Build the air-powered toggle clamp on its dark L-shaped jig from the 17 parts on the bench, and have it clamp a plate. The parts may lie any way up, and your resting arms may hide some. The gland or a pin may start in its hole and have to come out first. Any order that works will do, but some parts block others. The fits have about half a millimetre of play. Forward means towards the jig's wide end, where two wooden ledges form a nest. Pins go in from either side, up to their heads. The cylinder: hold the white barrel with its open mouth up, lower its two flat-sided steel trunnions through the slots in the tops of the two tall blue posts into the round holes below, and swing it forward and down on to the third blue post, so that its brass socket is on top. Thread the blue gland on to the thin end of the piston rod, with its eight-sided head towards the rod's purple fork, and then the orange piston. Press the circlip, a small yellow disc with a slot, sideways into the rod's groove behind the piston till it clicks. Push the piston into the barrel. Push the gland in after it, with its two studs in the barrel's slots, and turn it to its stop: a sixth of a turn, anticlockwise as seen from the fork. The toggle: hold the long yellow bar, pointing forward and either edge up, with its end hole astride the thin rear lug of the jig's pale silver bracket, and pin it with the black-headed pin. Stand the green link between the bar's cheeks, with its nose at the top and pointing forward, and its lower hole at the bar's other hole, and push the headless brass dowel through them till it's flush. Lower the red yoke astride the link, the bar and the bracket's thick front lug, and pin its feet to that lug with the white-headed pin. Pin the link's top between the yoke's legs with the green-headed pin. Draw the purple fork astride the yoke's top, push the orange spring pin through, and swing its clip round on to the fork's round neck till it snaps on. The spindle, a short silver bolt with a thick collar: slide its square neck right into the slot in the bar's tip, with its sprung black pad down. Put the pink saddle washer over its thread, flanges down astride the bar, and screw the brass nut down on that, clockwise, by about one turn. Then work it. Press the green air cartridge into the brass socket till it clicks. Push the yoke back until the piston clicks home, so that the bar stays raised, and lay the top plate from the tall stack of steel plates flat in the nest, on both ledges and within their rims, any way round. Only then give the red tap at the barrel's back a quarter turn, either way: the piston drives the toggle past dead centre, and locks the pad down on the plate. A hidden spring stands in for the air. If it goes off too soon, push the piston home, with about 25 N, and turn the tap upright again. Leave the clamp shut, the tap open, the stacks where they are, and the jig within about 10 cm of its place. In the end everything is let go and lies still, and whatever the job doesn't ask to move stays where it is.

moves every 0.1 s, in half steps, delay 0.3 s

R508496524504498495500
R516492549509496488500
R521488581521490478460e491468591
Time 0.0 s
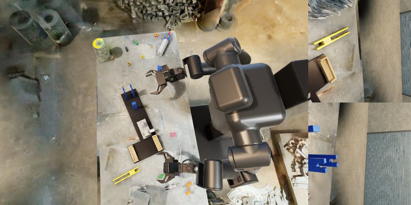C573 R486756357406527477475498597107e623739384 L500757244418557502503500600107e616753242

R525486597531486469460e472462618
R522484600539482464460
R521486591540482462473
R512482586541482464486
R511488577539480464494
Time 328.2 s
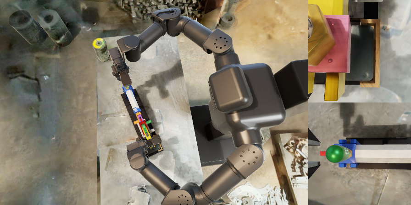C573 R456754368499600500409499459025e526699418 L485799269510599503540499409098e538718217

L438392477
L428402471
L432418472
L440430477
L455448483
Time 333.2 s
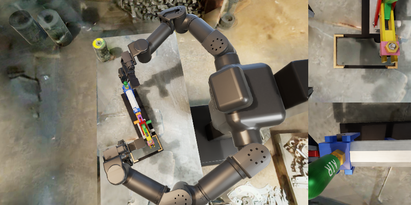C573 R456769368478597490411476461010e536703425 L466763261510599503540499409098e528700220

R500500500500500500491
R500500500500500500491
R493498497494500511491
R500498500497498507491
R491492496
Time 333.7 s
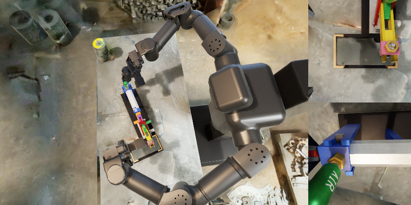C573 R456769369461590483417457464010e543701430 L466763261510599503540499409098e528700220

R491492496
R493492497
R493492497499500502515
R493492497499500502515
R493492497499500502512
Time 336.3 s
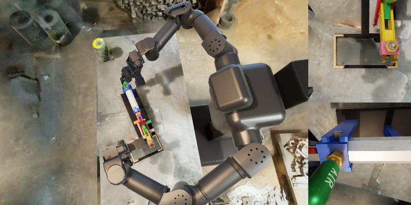C573 R455768368458589480419454464024e544701431 L466763261510599503540499409098e528700220

R502504501501500498477
R502502501500500500487
R501502498500500500491
R501502498500500500491
R499502497500500500491
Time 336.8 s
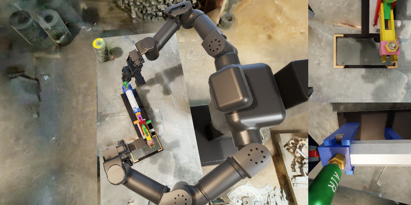C573 R456769369460589481418455464010e544700431 L466763261510599503540499409098e528700220

R499502497
R501500498
R501502498
R501502498
R500500500495500509491
R500500500491500518491
R500500500490500520491
R500500500490500520491
R500500500490500522491
R500500500491500522491
R500500500492500521491
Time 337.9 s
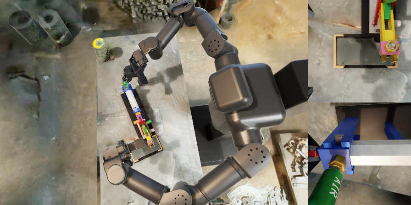C573 R456769369450583476424444467010e548699433 L466763261510599503540499409098e528700220

R500500500490500520491
R500500500490500522491
R500500500490500522491
R500500500492500521491
R500500500492500521491
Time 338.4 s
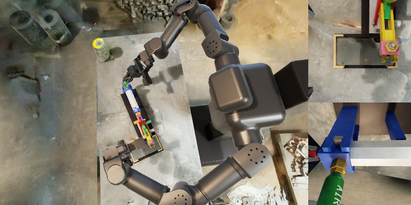C573 R456769369435570469436428472010e553697436 L466763261510599503540499409098e528700220

R500500500490500522491
R500500500490500522491
R500500500492500521491
R500500500492500521491
R500502500490500520491
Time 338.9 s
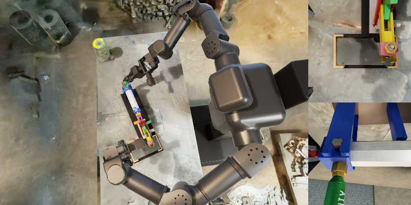C573 R456769369424555465449417479010e555696437 L466763261510599503540499409098e528700220

R498500499490500522491
R498500499491500522491
R498500499491500522491
R498500499490500520490
R498500499488500519490
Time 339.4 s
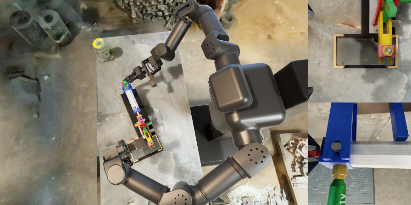C573 R456769369415535461467406487011e556700436 L466763261510599503540499409098e528700220

R498500499488500521490
R498500499488500521490
R498500499488500521491
R500500500488502521491
R500500500488502519491
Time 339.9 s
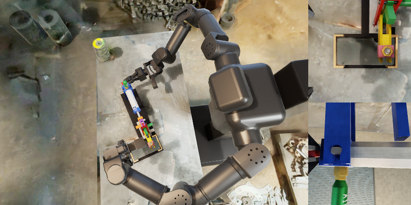C573 R456770369410515459485401497011e556706434 L466763261510599503540499409098e528700220

R498500499488500519491
R498500499493500512491e506526489
Re508514497
hold
hold
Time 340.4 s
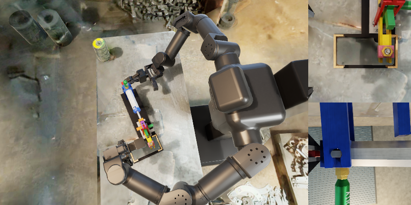C573 R456770369409496459501400507011e555713431 L466763261510599503540499409098e528700220

hold
hold
hold
hold
hold
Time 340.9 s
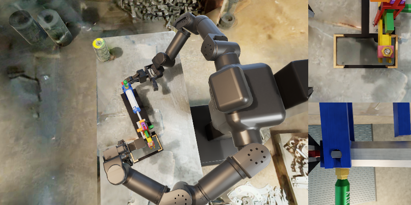C573 R456770369409495459502400508011e556714431 L466763261510599503540499409098e528700220

hold
hold
hold
hold
hold
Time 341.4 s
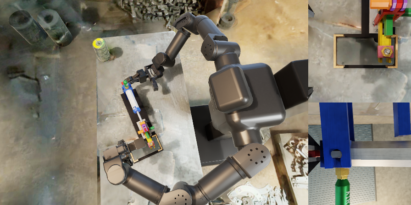C573 R456770369409495459502400508011e556714431 L466763261510599503540499409098e528700220

hold
hold
hold
hold
R498498499500500500515
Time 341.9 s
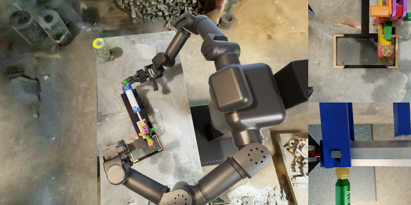C573 R456770369409495459502400508011e556714431 L466763261510599503540499409098e528700220

R498498499500500500515
R500498500500500500512
hold
hold
hold
hold
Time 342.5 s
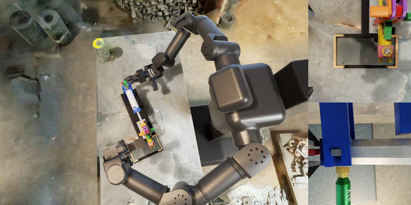C573 R456770369409494459503400508024e557714431 L466763261510599503540499409098e528700220

R525504512
R549506523
R566500529
R570486529
R555484523
R539488515
R521494506
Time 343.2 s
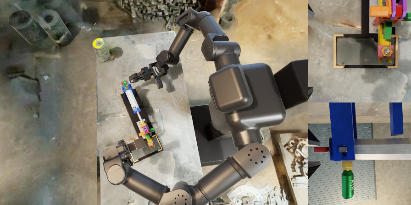C573 R465768373409494459503400508024e560709434 L466763261510599503540499409098e528700220

R509500504
R504504501
R502504501
R502504501
R502504501
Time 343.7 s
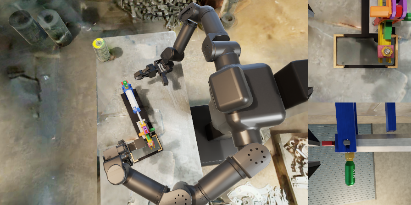C573 R472765376409495459502400508024e562702437 L466763261510599503540499409098e528700220

hold
hold
hold
hold
hold
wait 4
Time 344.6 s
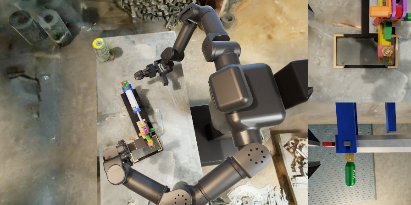C573 R472766376409495459502400508024e562702437 L466763261510599503540499409098e528700220

hold
hold
hold
hold
hold
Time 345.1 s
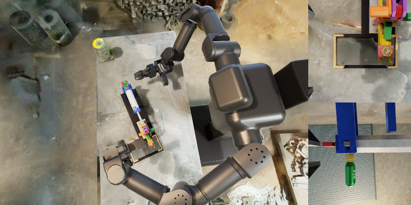C573 R472766376409495459502400508024e562703437 L466763261510599503540499409098e528700220

hold
hold
hold
hold
hold
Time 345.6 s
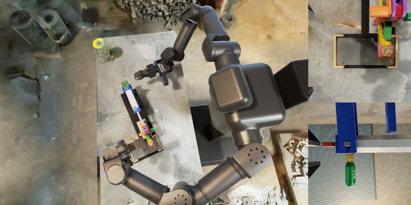C573 R472766376409495459502400508024e562703437 L466763261510599503540499409098e528700220

done
